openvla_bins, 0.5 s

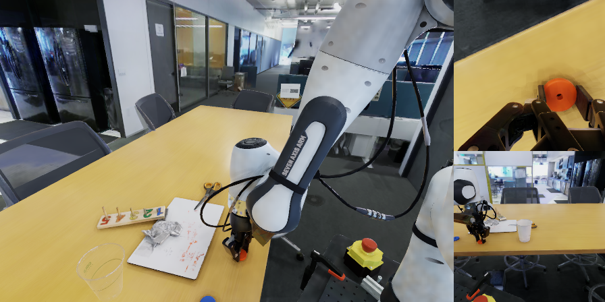R 40 291 636, -3 90 43, -66 30 -68, 37. Camera 547, 3 -90 -42

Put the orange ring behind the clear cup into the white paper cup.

128 126 127 128 128 128 0
